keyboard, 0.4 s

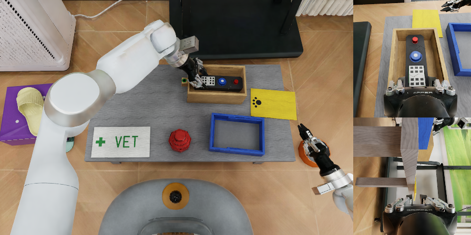R 476 915 293, -42 0 91, 0 -100 0, 18. L 116 861 459, 57 82 -4, -6 -1 -100, 54. Camera 1198, 0 94 34, 100 0 0

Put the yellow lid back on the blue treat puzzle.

R> x1 L> r1 z11
